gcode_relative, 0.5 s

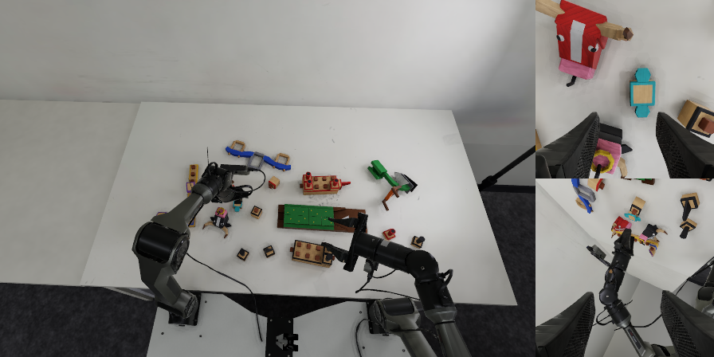R 169 -113 259, 45 77 -44, -85 23 -47, 60. L 338 191 73, 15 -2 -99, -4 -100 1, 50. Camera -81 34 996, 48 3 -88, 4 -100 -1

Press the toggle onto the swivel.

T1 G91 G1 X0.0 Y0.0 Z0.0 A0.0 B0.0 C0.0 S60.0
T2 G91 G1 X1.7 Y-11.2 Z-10.8 A0.2 B0.8 C-0.4 S49.1
